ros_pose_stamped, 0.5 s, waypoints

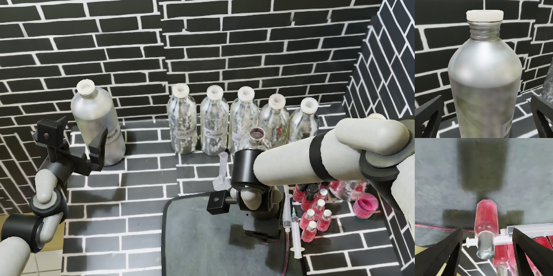R 371 -97 59, -6 -19 -98, 97 -23 -1, 51. L 553 279 167, 94 -32 -7, -32 -95 1, 89. Camera 21 33 904, 56 -1 -83, -2 -100 0
right_pose: {position: {x: 0.3715, y: -0.0974, z: 0.0585}, orientation: {x: 0.780, y: 0.618, z: -0.085, w: 0.058}}
right_gripper: {position: 0.0513}
left_pose: {position: {x: 0.5534, y: 0.2786, z: 0.1666}, orientation: {x: 0.721, y: -0.118, z: 0.673, w: 0.115}}
left_gripper: {position: 0.0890}

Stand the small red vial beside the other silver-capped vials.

right_pose: {position: {x: 0.3701, y: -0.0976, z: 0.0408}, orientation: {x: 0.779, y: 0.618, z: -0.081, w: 0.059}}
right_gripper: {position: 0.0159}
left_pose: {position: {x: 0.5204, y: 0.2932, z: 0.1691}, orientation: {x: 0.720, y: -0.113, z: 0.675, w: 0.113}}
left_gripper: {position: 0.0900}
